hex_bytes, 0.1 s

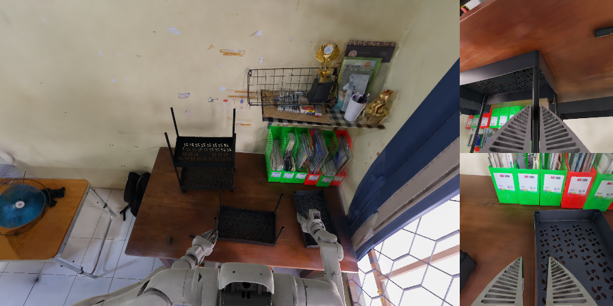R 451 1297 570, -3 71 71, 100 0 4, 39. L -58 1241 444, 39 58 72, -88 0 48, 10. Camera 1389, 1 78 62, 100 -2 0

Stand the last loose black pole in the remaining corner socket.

800800800800800800AA5800800800800800800FFF
